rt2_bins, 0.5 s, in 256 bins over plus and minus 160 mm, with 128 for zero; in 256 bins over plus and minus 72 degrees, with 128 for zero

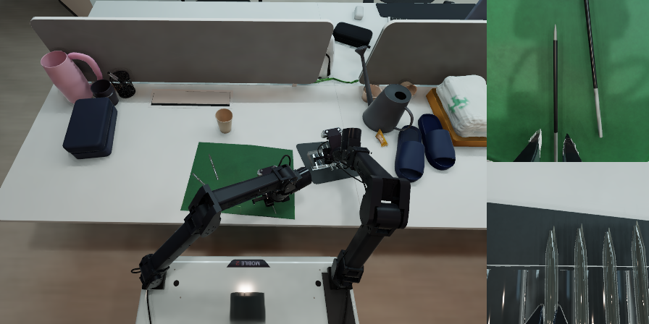R 451 -323 45, 53 13 -84, 22 -98 -1, 10. L 265 -94 39, 19 9 -98, 31 -95 -3, 17. Camera -102 11 958, 49 0 -87, 0 -100 0

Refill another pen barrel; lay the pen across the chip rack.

0 126 130 151 128 129 128 220 131 130 112 128 128 128 204
